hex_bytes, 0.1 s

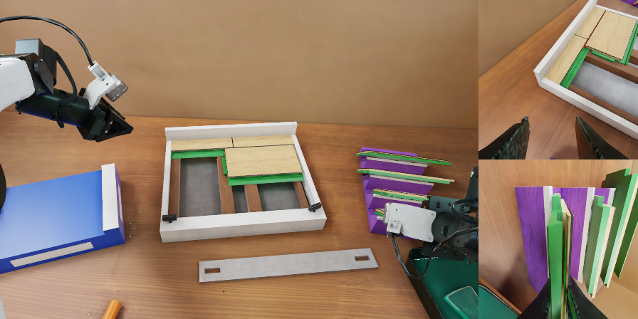R 374 511 371, 13 71 69, 12 -70 70, 12. L -236 429 550, 61 65 45, 59 0 -80, 40. Camera 590, 2 69 72, 100 -3 0

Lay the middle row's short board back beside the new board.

8048187A07C07ED7F8FFF800800800800800800914
